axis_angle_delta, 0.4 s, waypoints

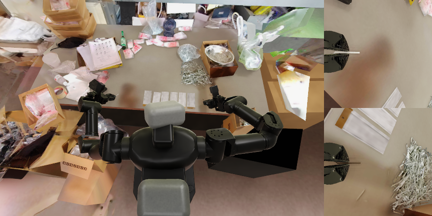R 471 -333 37, 55 21 -81, 36 -93 0, 2. L 530 393 37, 53 -46 -71, -65 -76 1, 2. Camera -192 -2 1231, 46 1 -89, -1 -100 -1

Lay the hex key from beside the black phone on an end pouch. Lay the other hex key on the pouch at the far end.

right position: 1.6 7.7 -0.1; rotation: -0.01 -0.05 -1.00 8.3; gripper: 0.0
left position: -0.4 -9.7 0.2; rotation: -0.01 -0.10 1.00 7.3; gripper: 0.0
